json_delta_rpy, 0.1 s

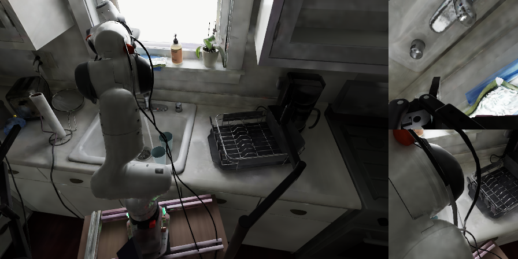R 715 -29 511, 18 -29 -94, 90 43 4, 88. Camera -383 -137 1094, 69 -12 -72, -17 -98 0

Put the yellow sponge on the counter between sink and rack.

{"arm": {"position": {"x": 7.5, "y": -7.2, "z": 6.5}, "rotation": {"roll": -0.6, "pitch": -0.6, "yaw": -1.5}}}
